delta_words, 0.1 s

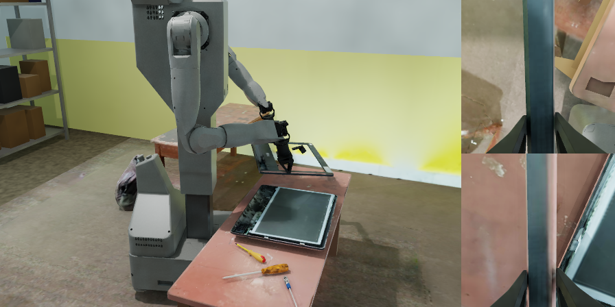R 277 775 1883, 26 97 3, 5 2 -100, 26. L 252 776 2336, 25 97 0, 4 -1 -100, 26. Base. Camera 893, 0 34 94, 100 0 0

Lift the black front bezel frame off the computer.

R right 0 tipaway 0 close 26 L right 0 tipaway 0 close 26 B500510506
